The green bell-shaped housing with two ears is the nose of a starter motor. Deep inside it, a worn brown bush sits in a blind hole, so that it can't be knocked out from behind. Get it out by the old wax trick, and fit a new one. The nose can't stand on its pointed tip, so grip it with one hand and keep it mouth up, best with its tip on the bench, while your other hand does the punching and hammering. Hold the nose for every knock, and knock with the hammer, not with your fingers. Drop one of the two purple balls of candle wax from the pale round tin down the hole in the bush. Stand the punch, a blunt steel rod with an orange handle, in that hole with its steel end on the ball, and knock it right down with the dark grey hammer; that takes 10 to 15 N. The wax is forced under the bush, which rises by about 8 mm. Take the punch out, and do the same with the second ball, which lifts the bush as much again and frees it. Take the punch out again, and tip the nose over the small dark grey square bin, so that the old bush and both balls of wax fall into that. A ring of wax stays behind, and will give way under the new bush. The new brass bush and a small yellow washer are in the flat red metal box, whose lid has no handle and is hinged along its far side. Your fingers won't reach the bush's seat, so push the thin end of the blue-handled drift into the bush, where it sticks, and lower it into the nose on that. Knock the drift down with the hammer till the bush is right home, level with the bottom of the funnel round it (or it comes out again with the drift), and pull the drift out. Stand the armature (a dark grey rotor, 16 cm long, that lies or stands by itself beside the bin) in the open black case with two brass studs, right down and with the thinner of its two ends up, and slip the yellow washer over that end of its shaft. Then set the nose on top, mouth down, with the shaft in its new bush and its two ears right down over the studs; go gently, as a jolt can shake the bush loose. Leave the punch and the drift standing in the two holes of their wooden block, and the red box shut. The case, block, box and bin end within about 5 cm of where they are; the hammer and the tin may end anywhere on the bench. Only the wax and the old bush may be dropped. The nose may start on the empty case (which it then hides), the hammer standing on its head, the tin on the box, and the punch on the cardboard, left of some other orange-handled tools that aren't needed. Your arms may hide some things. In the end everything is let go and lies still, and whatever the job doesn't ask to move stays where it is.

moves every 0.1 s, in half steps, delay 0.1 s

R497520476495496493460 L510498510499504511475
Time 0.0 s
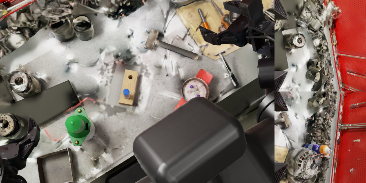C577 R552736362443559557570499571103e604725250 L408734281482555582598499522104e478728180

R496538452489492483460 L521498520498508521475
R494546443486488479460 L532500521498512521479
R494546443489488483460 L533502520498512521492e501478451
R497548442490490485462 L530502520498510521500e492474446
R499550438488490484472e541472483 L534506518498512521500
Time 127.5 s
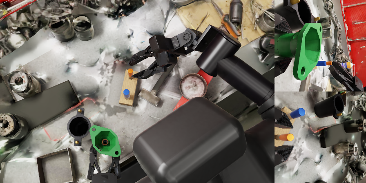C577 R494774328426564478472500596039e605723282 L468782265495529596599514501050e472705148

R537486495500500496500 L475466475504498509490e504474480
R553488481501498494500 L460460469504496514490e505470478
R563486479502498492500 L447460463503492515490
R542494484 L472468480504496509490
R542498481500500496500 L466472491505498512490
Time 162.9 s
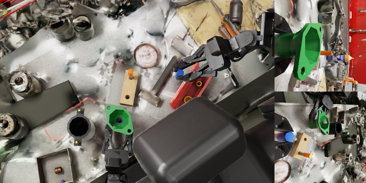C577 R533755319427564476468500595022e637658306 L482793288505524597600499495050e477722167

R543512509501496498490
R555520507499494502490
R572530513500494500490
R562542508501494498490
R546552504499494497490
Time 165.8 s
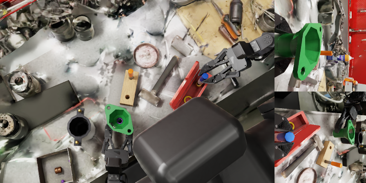C577 R554778321430564470460500592022e636673305 L482793288505524597600499495050e477722167

R500520500
R500520500
R500516500
R500514500
R500514500
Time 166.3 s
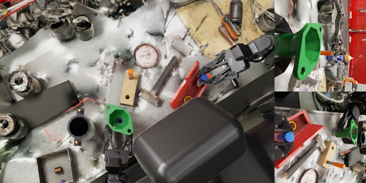C577 R554782321430564470460500592022e635676305 L482793288505524597600499495050e477722167

R500514500
R502514501
R502512501
R502506501
R502506501
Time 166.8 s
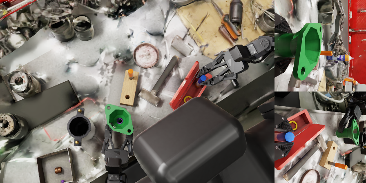C577 R553784321429564469460500592022e635678304 L482793288505524597600499495050e477722167

R502506501
R503506499
R504506500
R504506500
R504506500
R504506500
R504506500
R504506500
R504506500
R504506500
R504506500
R504482500
R504460500
R497444501
R495442502499498502490
R472428489495498502490
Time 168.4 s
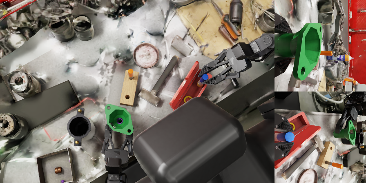C577 R554776320430564469460501592022e636670305 L482793288505524597600499495050e477722167

R450414480491498500490
R429410467491494500490
R424420464493494501490
R425436467496496503490
R434452471499496502490
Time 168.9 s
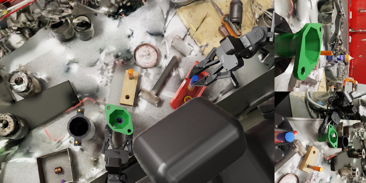C577 R539758312432563462458509590022e637660306 L482793288505524597600499495050e477722167

R437456473
R434460474
R432464471
R431468468501498503490
R431470468
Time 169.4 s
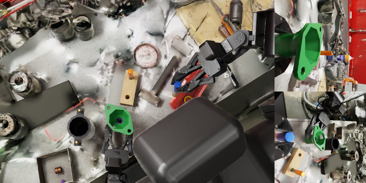C577 R526752306433564462457509590022e636662307 L482793288505524597600499495050e477722167

R428474469503500504490
R428476469
R428478466503500504490
R427482468505502503490
R428482466504502505490
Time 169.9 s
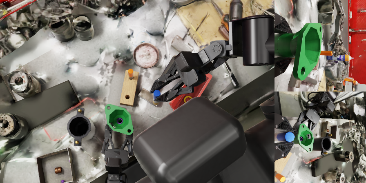C577 R509749298433565464458507591022e632675309 L482793288505524597600499495050e477722167

R428486464504502505490e462584498
R430494465504504505490e455590494
R428492461502506505490
R431500463503508504490
R431504463504508505490
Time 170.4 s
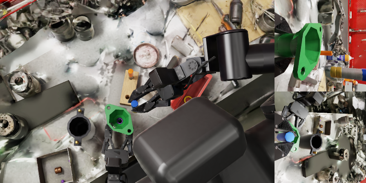C577 R490749290430565472464502593022e620695309 L482793288505524597600499495050e477722167

R436506463503506504490
R460500474
R477516488
R486534497502502501490
R490536490e495522479
